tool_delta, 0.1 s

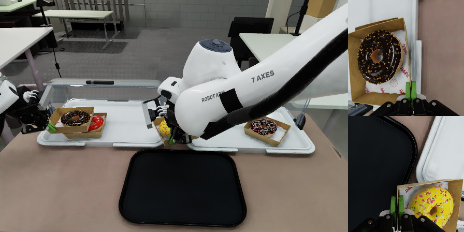R 2 453 523, -27 94 20, -33 -29 90, 3. L -404 452 574, 36 89 30, 6 30 -95, 3. Camera 546, 1 57 82, 100 -1 0

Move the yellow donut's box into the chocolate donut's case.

R530516511499496508497 L472509486497502504497
